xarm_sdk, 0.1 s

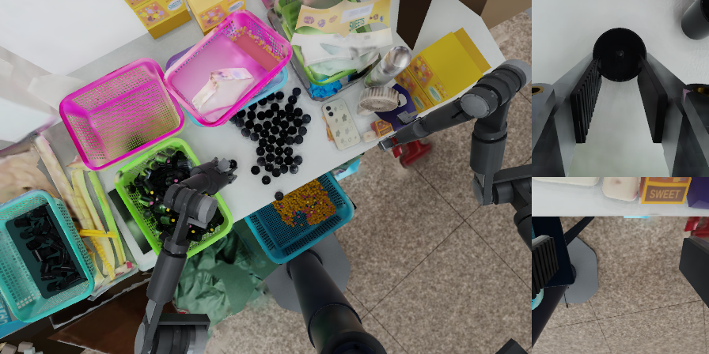R 463 -416 142, -2 3 -100, -1 -100 -3, 75. L 632 53 47, 12 -34 -93, -94 -33 0, 25. Camera 513 -21 975, 4 -1 -100, -47 -88 0
right.set_servo_cartesian([462.9, -416.0, 142.1, -178.4, 1.0, -0.5])
right.set_gripper_position(850)
left.set_servo_cartesian([631.8, 53.2, 46.8, 180.0, -21.3, -70.4])
left.set_gripper_position(284)

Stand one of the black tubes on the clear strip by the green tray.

right.set_servo_cartesian([461.8, -414.4, 140.1, -178.4, 1.2, -0.4])
left.set_servo_cartesian([631.9, 54.2, 45.8, 180.0, -21.4, -70.4])
left.set_gripper_position(242)
